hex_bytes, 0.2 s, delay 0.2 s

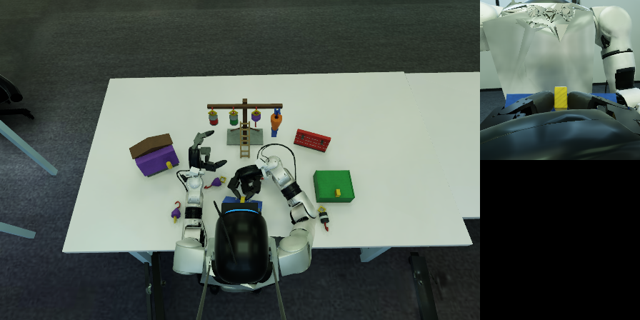R -4 864 325, -15 -8 -99, -99 1 15, 12, tips -27 78 126, -27 98 122, -56 44 53. L -89 836 507, 92 -29 24, -37 -55 75, 95, tips 34 29 120, 37 141 122, 53 41 49. Camera 995, -2 88 48, 100 2 0

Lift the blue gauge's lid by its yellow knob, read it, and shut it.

7EC8018378087217F4FFF800800800800800800800800800800800800800800800000800800800800800800800800800
